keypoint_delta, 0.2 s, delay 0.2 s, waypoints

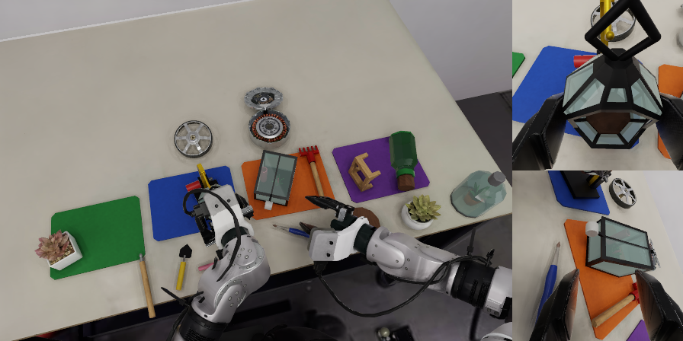R 97 636 262, -75 36 56, 17 -71 68, 50. L -74 634 278, -37 49 79, 90 -1 43, 64. Camera 712, 0 88 48, 100 0 0

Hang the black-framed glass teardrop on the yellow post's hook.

R500501499498503498500496504 L493508513465505480539503516
